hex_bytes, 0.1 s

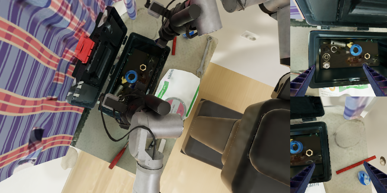R 62 791 319, -39 90 20, 45 0 89, 102. L -74 776 39, -39 87 29, 38 -13 92, 103. Camera 984, 0 100 7, 100 0 0

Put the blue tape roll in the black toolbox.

done
